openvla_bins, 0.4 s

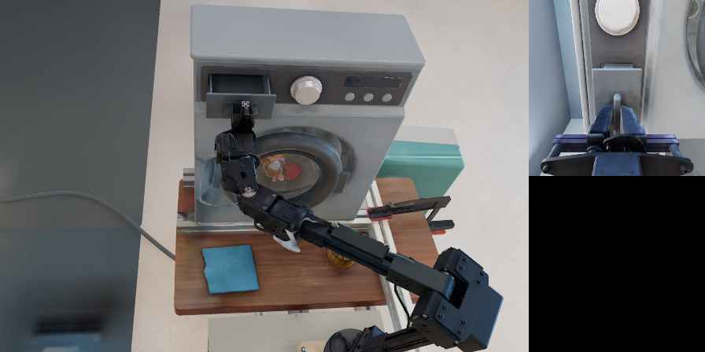R -34 -95 701, -10 -79 61, -11 62 78, 7. Camera 922, 11 -61 -78

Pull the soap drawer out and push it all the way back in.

127 118 136 128 128 128 0
